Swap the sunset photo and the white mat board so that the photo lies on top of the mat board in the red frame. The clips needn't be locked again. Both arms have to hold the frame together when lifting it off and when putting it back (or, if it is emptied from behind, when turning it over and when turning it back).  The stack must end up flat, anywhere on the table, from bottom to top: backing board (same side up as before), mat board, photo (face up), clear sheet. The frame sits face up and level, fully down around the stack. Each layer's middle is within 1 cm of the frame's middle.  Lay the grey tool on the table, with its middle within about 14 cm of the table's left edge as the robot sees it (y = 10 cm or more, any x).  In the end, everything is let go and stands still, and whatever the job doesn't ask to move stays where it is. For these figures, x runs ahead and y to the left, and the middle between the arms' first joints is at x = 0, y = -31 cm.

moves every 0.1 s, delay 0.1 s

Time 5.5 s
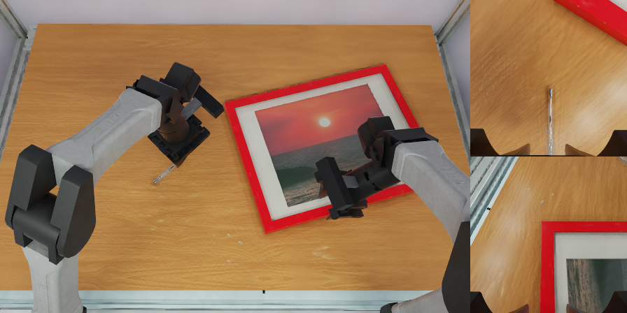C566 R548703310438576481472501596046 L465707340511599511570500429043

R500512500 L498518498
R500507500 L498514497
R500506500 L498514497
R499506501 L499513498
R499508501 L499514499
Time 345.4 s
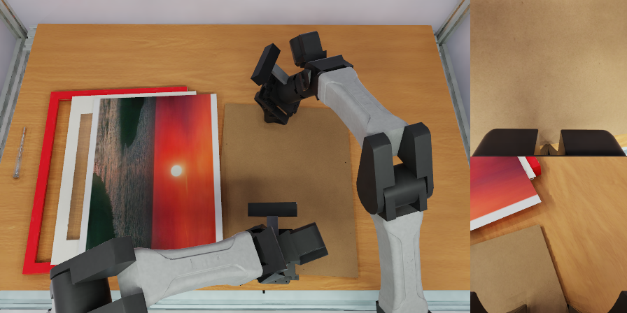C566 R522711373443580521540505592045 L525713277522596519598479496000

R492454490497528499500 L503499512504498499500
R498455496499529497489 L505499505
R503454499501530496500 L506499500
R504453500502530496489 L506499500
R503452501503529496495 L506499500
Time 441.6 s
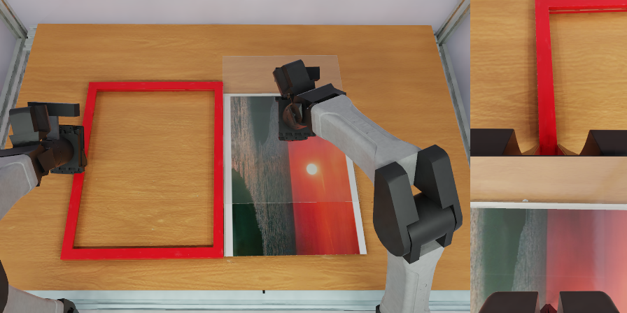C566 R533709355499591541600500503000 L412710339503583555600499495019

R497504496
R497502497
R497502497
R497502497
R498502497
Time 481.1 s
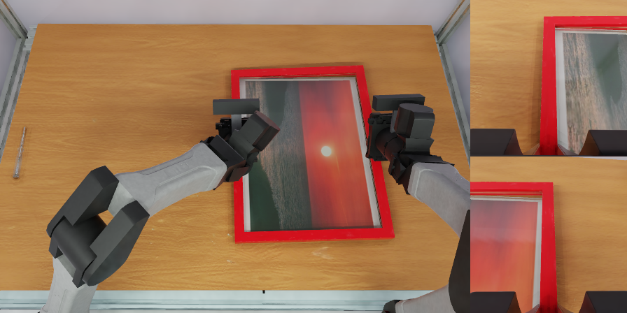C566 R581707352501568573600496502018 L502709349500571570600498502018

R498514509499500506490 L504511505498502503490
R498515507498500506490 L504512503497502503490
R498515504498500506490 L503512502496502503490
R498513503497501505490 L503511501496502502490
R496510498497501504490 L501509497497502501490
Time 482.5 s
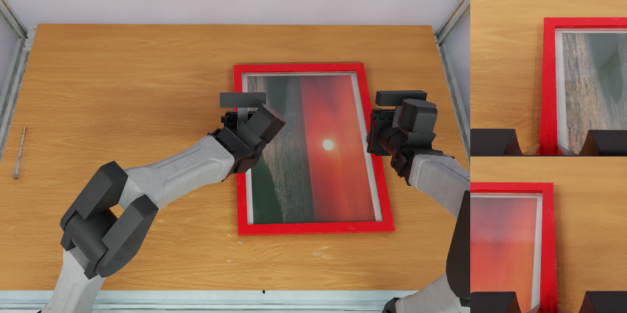C566 R583709356499568573600499503017 L504709353497571570600501503018

R494505489497501503490 L495503489497502500490
R495505492498501503490 L496503490497502500490
R497506494498501503490 L497503493
R498505496498501503490 L498503495
R499504498 L500503496
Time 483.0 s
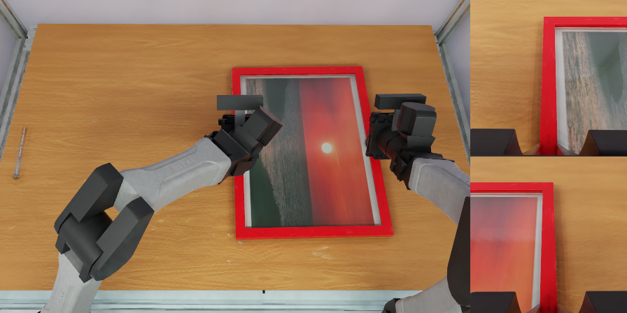C566 R581709353498569572600500502017 L502709351498572569600501502018

R499504498 L500503497
R499504498 L500502498
R499504498 L500502498
R499504499 L501502498
R498504499 L501502498
R498504499 L501502499
R498504499 L500502499
R498503499
R498503499 L500502499
R498503499
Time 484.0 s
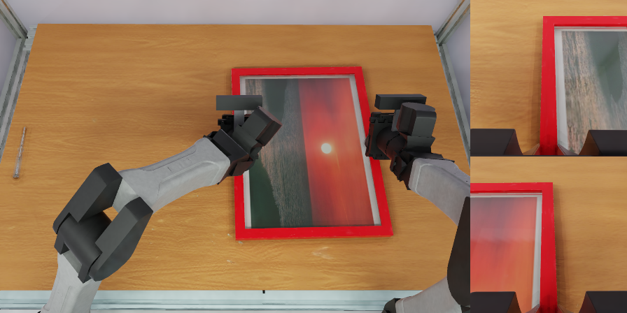C566 R581709353498569572600501502017 L502709350499572569600500502018

R498503499
R498503499
R499503499
R499503499
R499503499
R499503499
R499503499
R499503499
R499503499
R500503499
R499502500500500500514 L500501500500500501514
R499501501500500500511 L500501499500500501511
R499500501499500500522 L500500500500499500522
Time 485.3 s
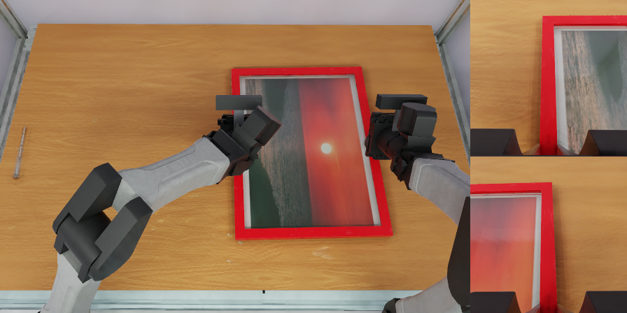C566 R581709353497569572600504500024 L502710350499573569600501500024

R500498502500498497510 L502501500500498499510
R501496504500497495512 L503499501501497498512
R502494505501496494500 L506498502501497497505
R502489507501496493500 L507493503501497497505
R503483509502496492500 L509487504501497497500
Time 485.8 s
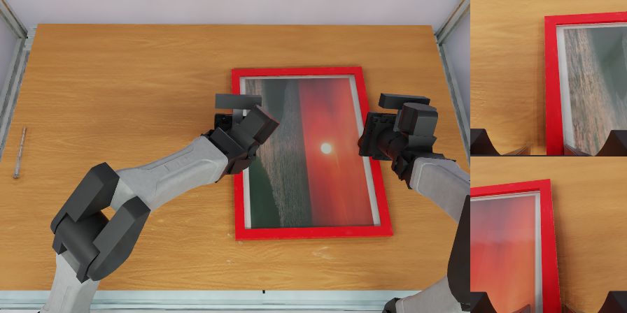C566 R580710353495570571600509498041 L500709350498573568600504499041

R505475508503497492500 L510479504502497496500
R506467508504497491500 L510472505503497495500
R507467511506497490500 L509472508505496495500
R508467514509497490500 L510472511507496495500
R509467516510497489500 L510473513508495495500
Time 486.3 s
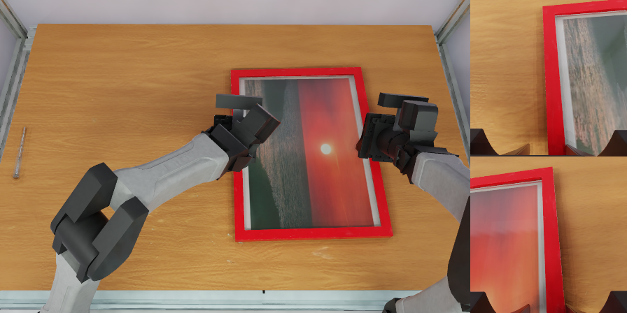C566 R579710350493575565599511498042 L500709347497578563600506497043

R509467516510497489500 L510473513508495495500
R509467517510497489500 L510473513509495495500
R509467517511497489500 L510473514509495494500
R509470516510497490500 L510473515509495495500
R509479512508498491500 L507475514509495495500
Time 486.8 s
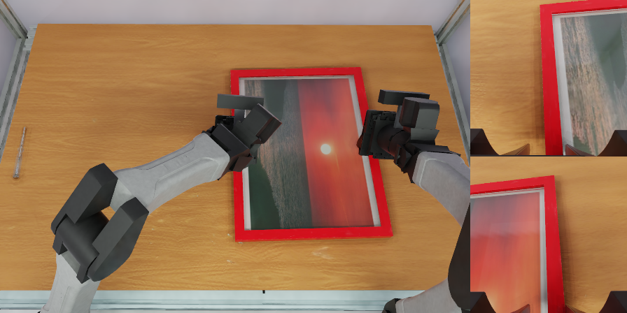C566 R578706352493573568600509500042 L501708347498578563600505497043

R508491507504499493500 L502480512507495497500
R506500501500500496500 L498488507505496499500
R504503499 L498490506504498499500
R502502499 L499491504
R501502499 L500493502
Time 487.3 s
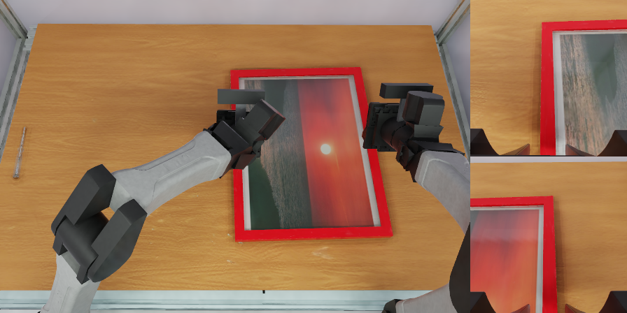C566 R580701354497569572600502502042 L502704350498574567600502501043

R500502499 L499496501
R500502499
R500502499 L499503499
R500502500 L499503499
L499503499
L499503499
R500502499 L499503499
R500503499 L499503499
R500502499 L499503499
R500502499 L499503499
R500513496497500500500 L496518497497500503500
R499524494495500500500 L494532494495500505500
R498532491494499501500 L492542492493500506500
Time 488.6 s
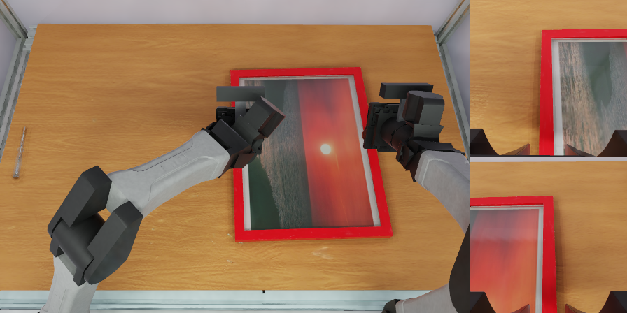C566 R580702354497570571600502502042 L503702350499573569600500501043

R498530490494499501500 L490547491492499507500
R498528488495499500496 L490548491493500507500
R498528487496499500500 L492545492494500505500
R499526487496499500495 L493536494495500504495
R499523487496499500500 L494529495496500503495
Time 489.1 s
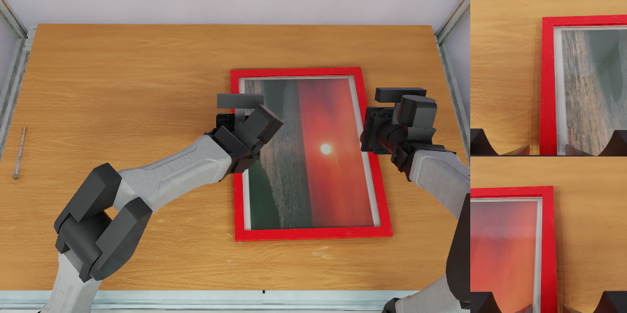C566 R581708355497571570600502502037 L502709350497574567600502501043

R499508493499499500500 L499514499498500501500
R499496498503499500500 L501502501500500500500
R499496498 L501502501
R499497497 L501503501
R499498495 L501503501
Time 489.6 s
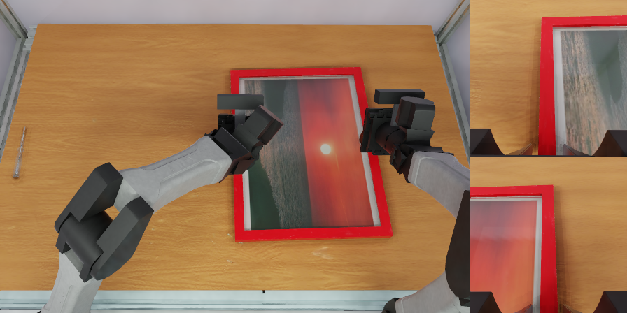C566 R581709355497570571600502502037 L502709350498573568600501501037

R498498495 L501503501
R498498495 L501503501
R498499495 L501503501
R499500496 L501503501
R499501497 L501503501
R499501498 L501502501
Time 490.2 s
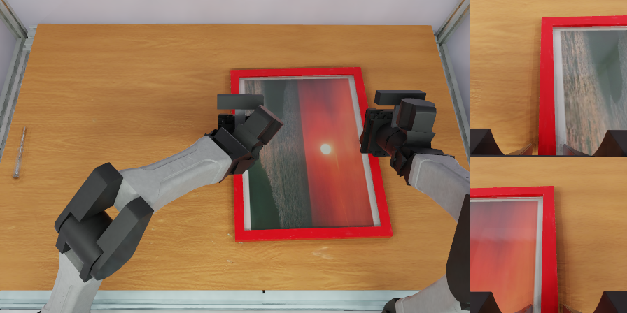C566 R580709355496569572600503503037 L502709350498573568600501501037

L501502501
L501502501
L500503500
L500504500
L499504499
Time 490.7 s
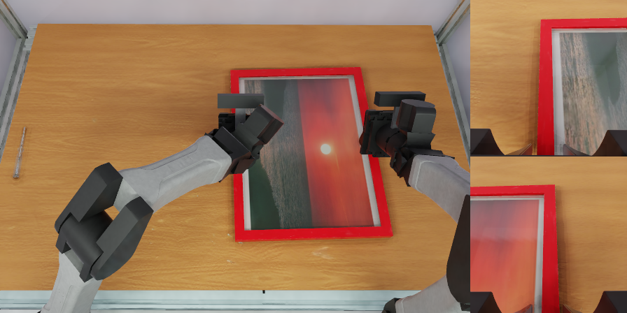C566 R580709354496569572600503503037 L503709350498573568600501501037

L499504499
L499504499
L499503499
L499502499
L500502499
L499502499
R501500500499500500495 L497509498498500501496
R501500501500500500495 L495515497497500502500
L494520496497500503500
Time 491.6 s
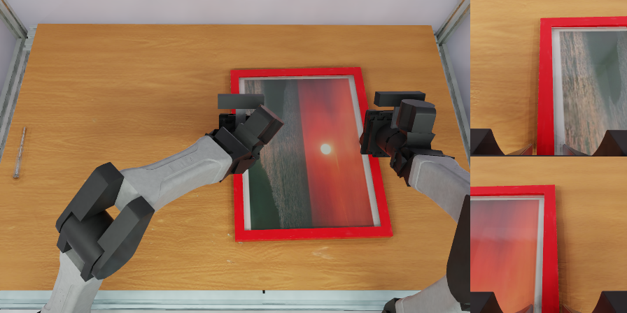C566 R580709354496569572600502503032 L503709350498573568600501501034

L492520495496500504500
L492518495497500503500
L493516495497500503500
R500500501500500500496 L493513496497500503496
L493510496498500502500
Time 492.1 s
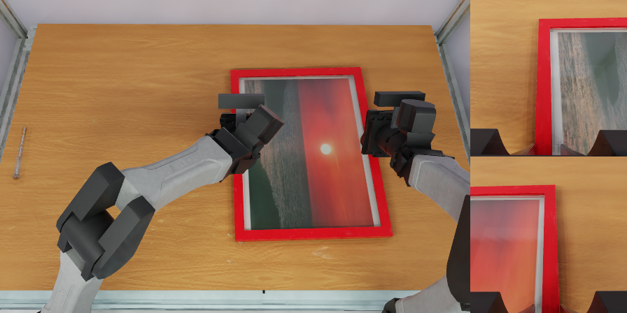C566 R580709354496569572600503504030 L503709351499573569600500501031

L494508497
L495505497498500501500
L496502497
L496502498
L496502498
L496502498
L496502498
L496502498
L496502498
L496502498
L496502498
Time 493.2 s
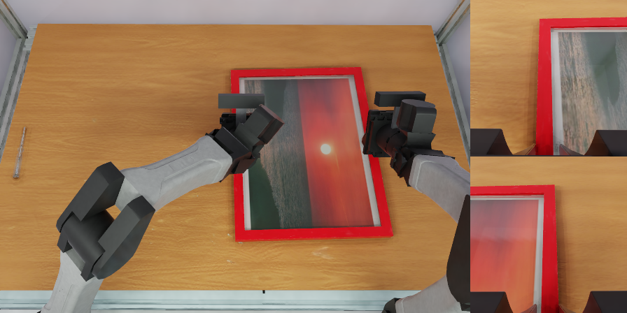C566 R580709354496569572600502503026 L503709351499573568600501501028

L497502498
L497502498
L497502499
L498501499
L498501499
L498501499
L498501499
L498501499
L498501499
L498501499
L498501499
L498501499
L498501499
L498501499
L498501499
R501498501 L498500499
R501495501 L499498499
R501498500500501500493 L499498500501500500491
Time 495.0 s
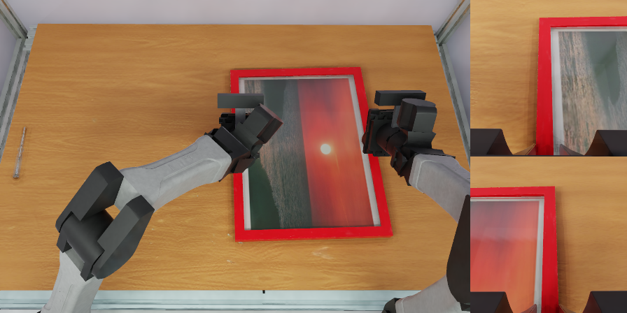C566 R580708355496569572600502504026 L503710351499573568600500501028

R501501499500501500493 L500498500501500500491
R501502499500500500476 L500499500501500500478
R501502498500500500480 L503499500501500500481
R501502498500500499482 L503499500501500500483
R500502498500500499482 L504499500501500500483
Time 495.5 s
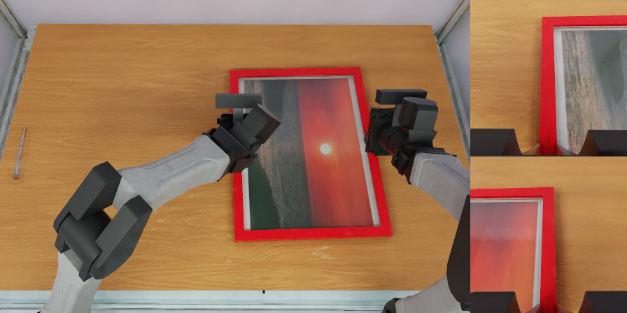C566 R580708355496569572600503504018 L502710350498574567600501502018

R500502498500501500482 L504499500501500500483
R501502498 L503499500
R501502498 L503499500
R501502498 L503499500
R501502498 L502499501
R501503498 L501499502
R501502498 L501499502
R501503498 L501499502
R501502498 L501499502
R501503498 L501499502
R501502498 L501499502
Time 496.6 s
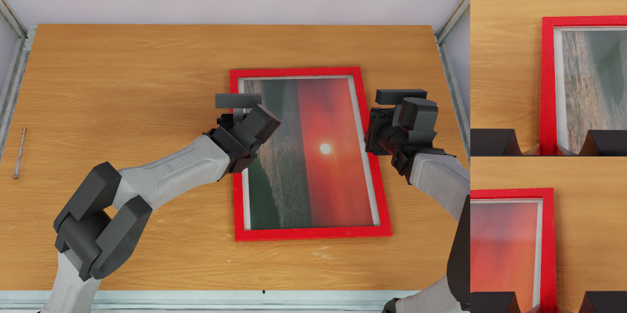C566 R580708355495569572600503504018 L502710350498574568600501502018

R500502497 L501499502
R500502498 L501499502
R500502498 L501499502
R502502498 L504508502499500501490
R504502498 L507518503498500502490
R505504498498500500490 L509519503
R506506497 L509519500
R505512496496498500490 L509519497
R505519494494498500490 L509519496497500499490
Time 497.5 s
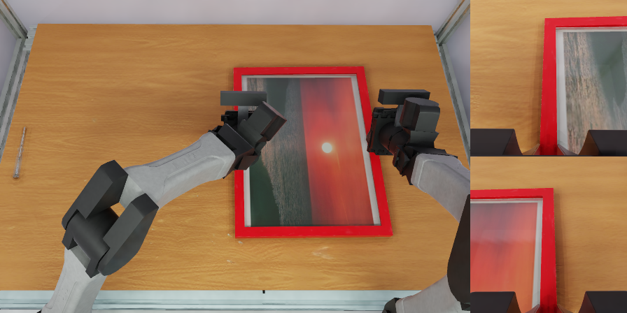C566 R582708355497569573600503501018 L503709352496573569600504502018

R506522494494497500490 L510520495497500499490
R507525493493497500490 L511520494496500498490
R508526492492497500490 L512520494496500498490
R509527490492498500490 L513520493495501498490
R509521491493498499490 L514520493495500497490
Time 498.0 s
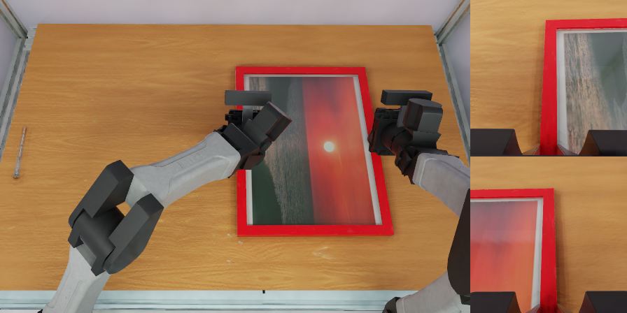C566 R583709356496568573600504502018 L504709353494571570600506502018

R510520491493498499490 L515520492495500496490
R510518491493498498490 L515520492495501496490
R511517491494498498490 L515520491495501496490
R511514492495498498490 L516515491496501495490
R511511493495498498490 L516511491496501494490
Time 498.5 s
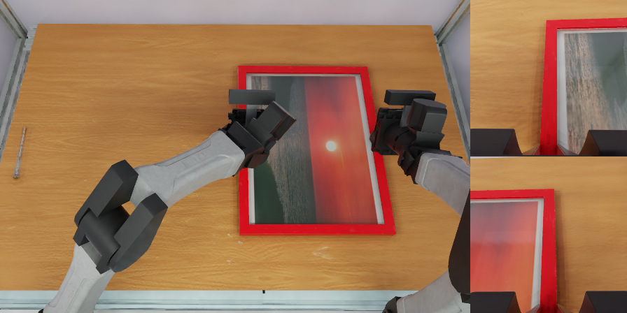C566 R585709356495568574600505502018 L506709354493571570600507503018

R510507494496498497490 L514506490497501493490
R511502495497498497490 L513501489497501493490
R511502495497498497490 L512502489497501493490
R510502495497499497490 L512502489497501493490
R510503495497499497490 L511502490497501493490
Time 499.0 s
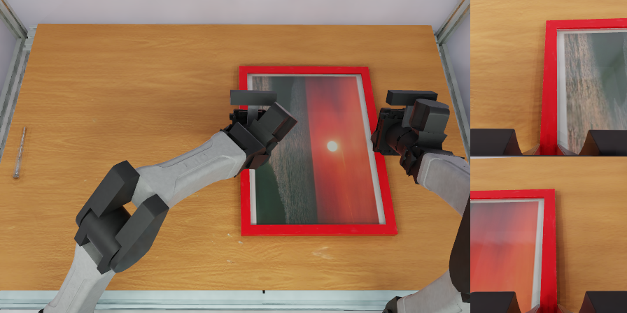C566 R585709356494568574600505503018 L506709354493571570600507503018

R509502496498499497490 L511502490497501493490
R509502496497499497490 L511502490497501493490
R509503495497499497490 L511502490497501494490
R508502496498499497490 L510502491497501494490
R507502497498499497490 L508502492497501495490
R506502497498499497490 L507502493497501495490
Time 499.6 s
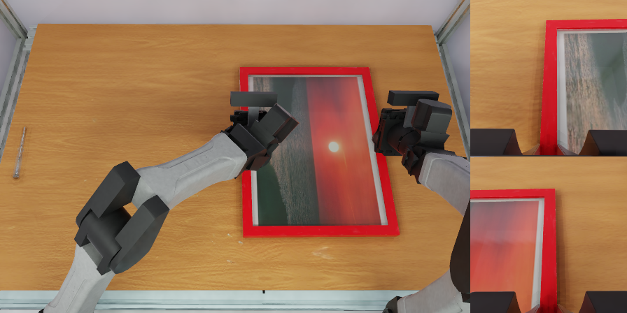C566 R586709356494568573600505503018 L507709353494571570600505503018

R505502498 L506501495498501497490
R503502499 L504501496
R502502499 L503501497
R502502499 L502501498
R501502499 L502501498
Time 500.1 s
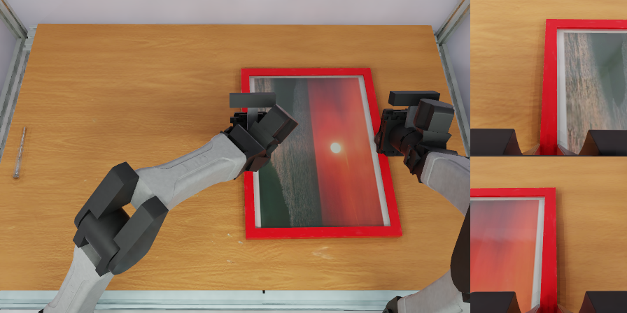C566 R587709355494569572600504504018 L508710352496572569600502504018

R501502499 L502501498
R501502499 L502501498
R501502499 L502501498
R501502499 L502501498
R501502499 L502501498
R501502499 L501501499
R501502499 L501501499
R501502499
hold
R501501499500501500514 L501501499499501500514
R501500499500501500510 L501501499499501500511
R501499499500501500521 L501500499499501500522
R495498501500500502509 L499499500500501501511
R495484506504500502511 L503480504503500498512
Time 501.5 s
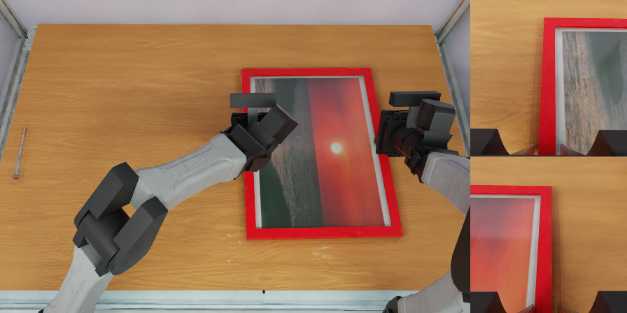C566 R589709355498569572600500503036 L509710351498573568600501503036

R492470512507499503500 L506461509506500495500
R492463511507499503505 L505454509506500496506
R491456513508498504500 L501446511508498496500
R492444516511498504505 L494435517510496497505
R494433519513498504500 L489424522512494497500
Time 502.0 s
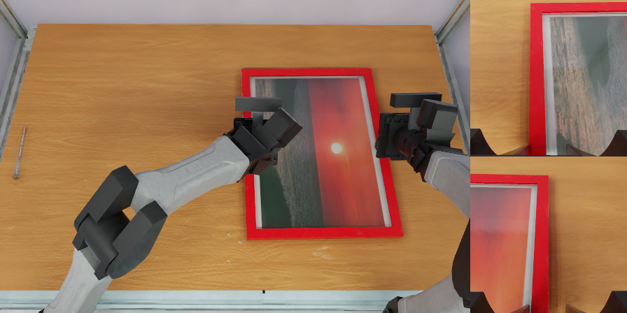C566 R590709351499574567600499503044 L512709346502578563600499497045

R494438522515499504500 L490429526514493496500
R496437522515499504500 L488428526515493496500
R497439517512498505500 L482430523513493498500
R498439515512498505500 L479432522512493499500
R498438519514498504500 L480432524513493498500
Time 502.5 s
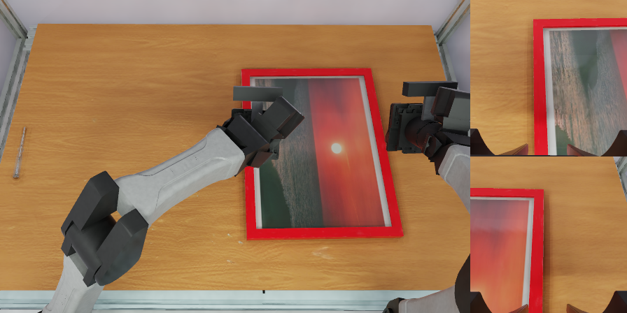C566 R593697350501575567600498501046 L511697344504578562600498496047

R492452518513497505500 L481446525512493499500
R489466517511497506500 L482461524511493500500
R487475514509497507500 L482472523510493502500
R486478514509497507500 L481477523509493503500
R486479514508497507500 L481479523509493504500
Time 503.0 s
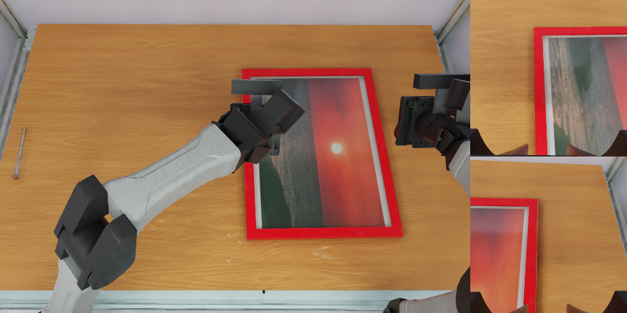C566 R595692351502574568600496501046 L511691344505578563600496496047

R486481514508497507500 L481482522509493504500
R486483513507497507500 L480485522508493505500
R486485513507497507500 L479488522508493505500
R486486513507497507500 L479489522507493505500
R486485513507497507500 L479489522507493505500
R486485513507497507500 L480488522508493505500
R486485513507497507500 L480488522508493505500
R486486513507497507500 L480489522508493506500
R486486513507497508500 L479488522508493506500
R487486512507497507500 L480489522508493505500
R490488509505498506500 L483489520507494505500
R493489507504499504500 L488490515506495504500
